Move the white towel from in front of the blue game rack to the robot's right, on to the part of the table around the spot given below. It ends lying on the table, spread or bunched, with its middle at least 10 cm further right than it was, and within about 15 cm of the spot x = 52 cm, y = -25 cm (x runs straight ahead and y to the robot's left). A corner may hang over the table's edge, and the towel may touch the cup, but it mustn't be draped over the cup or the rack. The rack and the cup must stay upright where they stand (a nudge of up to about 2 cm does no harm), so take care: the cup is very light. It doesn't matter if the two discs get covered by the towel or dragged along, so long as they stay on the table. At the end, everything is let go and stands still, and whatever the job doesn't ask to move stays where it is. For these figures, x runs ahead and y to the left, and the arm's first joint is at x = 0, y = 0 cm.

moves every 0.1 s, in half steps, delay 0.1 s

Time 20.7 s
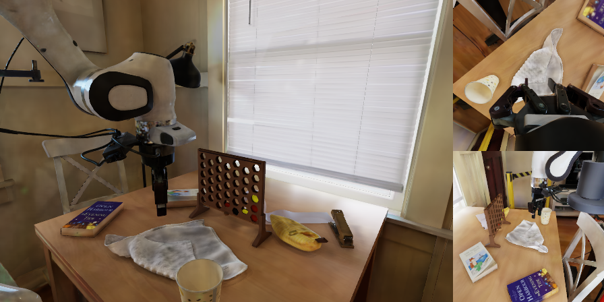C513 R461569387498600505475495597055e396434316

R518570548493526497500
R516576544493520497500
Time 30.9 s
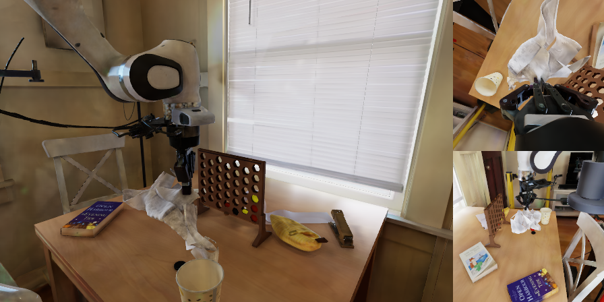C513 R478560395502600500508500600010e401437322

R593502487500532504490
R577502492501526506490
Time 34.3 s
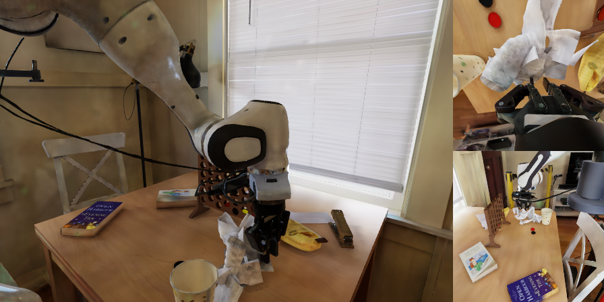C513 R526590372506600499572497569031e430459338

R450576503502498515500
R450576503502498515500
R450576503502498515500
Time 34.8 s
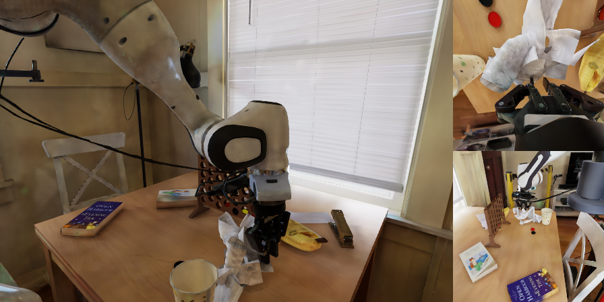C513 R526590371506600499572497569030e430460338

R449560506502498515540
R449546506502498515540
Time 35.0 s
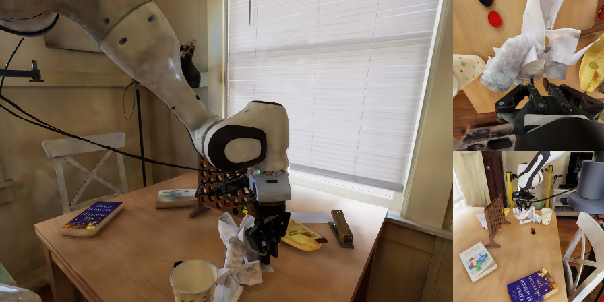C513 R526590371506600499572497569032e430460338

R449510506502498515540
R449474506502498515540
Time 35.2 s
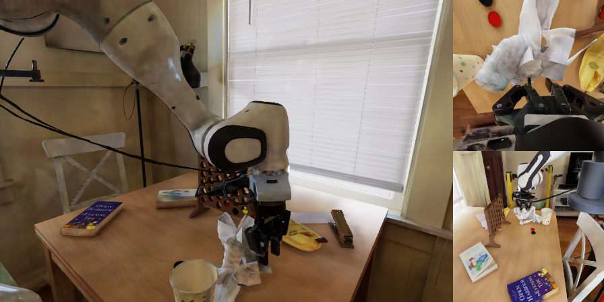C513 R526591371505600499572497569047e430460338

R452428506503498512536
R462384507504498510527
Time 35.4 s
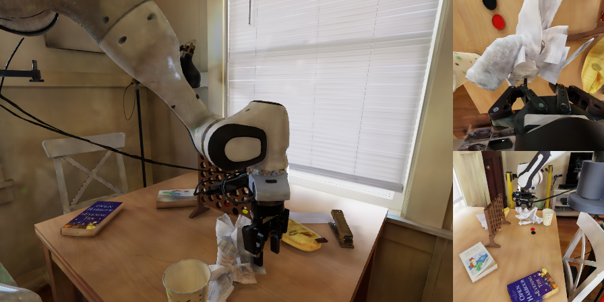C513 R524590371503600498572499569065e429459337

R472356504503498505518
R477344498505500504509
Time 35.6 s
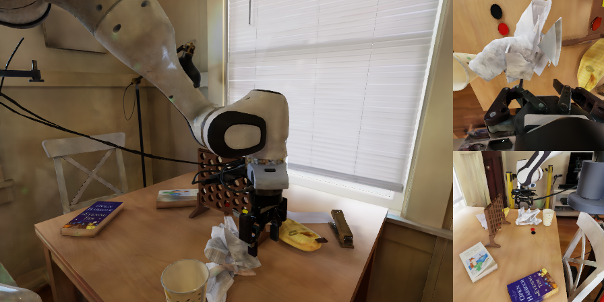C513 R523583372501600498572500570082e426456336

R480386494
R481434493
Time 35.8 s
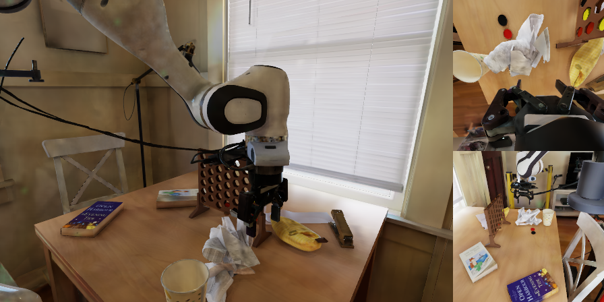C513 R522572373501600499572500570087e423451333

R483476492
R483500492
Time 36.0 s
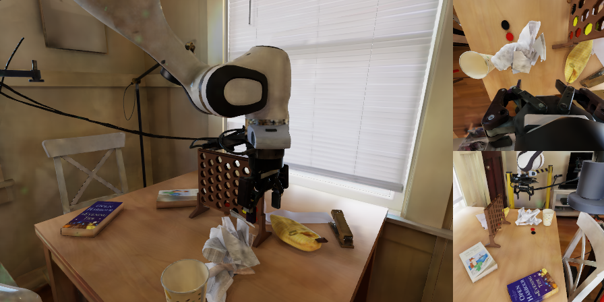C513 R522566373501600501572499570087e421449331

R484506493
R485502495
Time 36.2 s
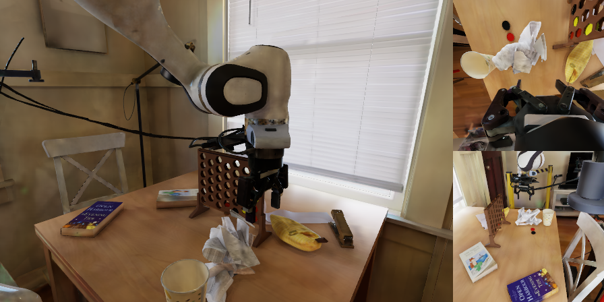C513 R521566372500600500572499570087e421449331

R489498497
R493496500
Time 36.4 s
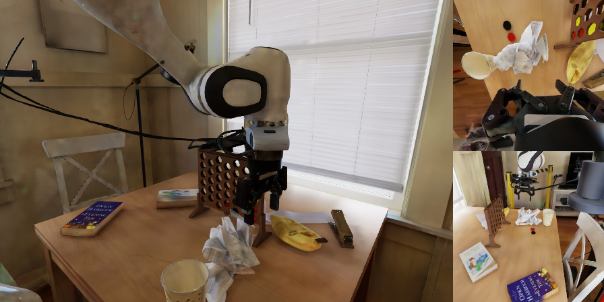C513 R521567372500600500572500570087e421449331

R494494501
R496494500
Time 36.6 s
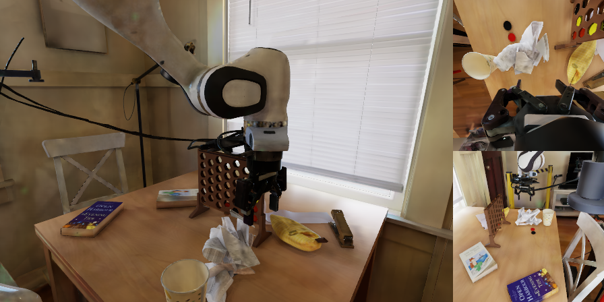C513 R520567372500600500572500570087e421449331

R496494500
R496496500
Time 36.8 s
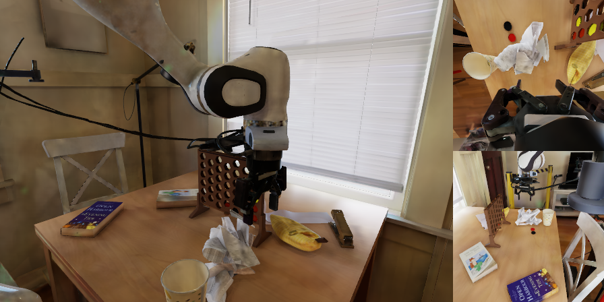C513 R520566372500600500572500569087e420448331

hold
hold
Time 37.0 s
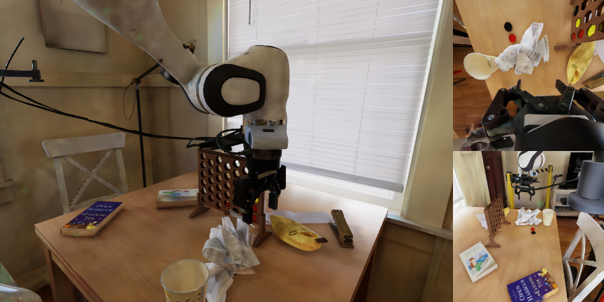C513 R520566372500600500572500570087e420448330

hold
hold
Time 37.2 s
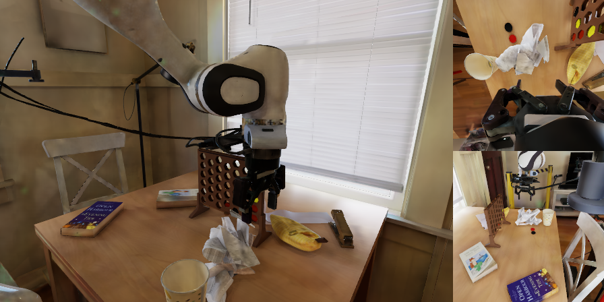C513 R519566372499600500572500570087e420448330

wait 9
R482500483501500497460
R460498466501498497460
